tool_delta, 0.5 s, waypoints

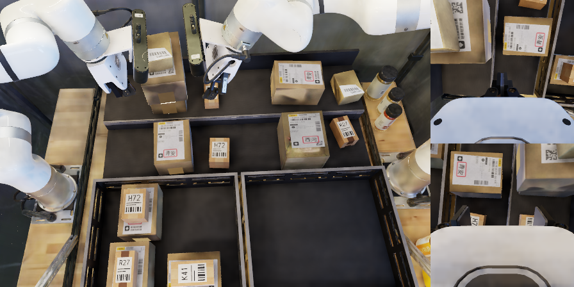R -35 691 502, -43 90 -6, -13 0 99, 79. L -231 687 479, 18 98 3, 13 0 -99, 0. Camera 988, -1 90 43, 100 2 0

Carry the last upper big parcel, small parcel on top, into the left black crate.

R525621514501504500501 L497387500499500498500
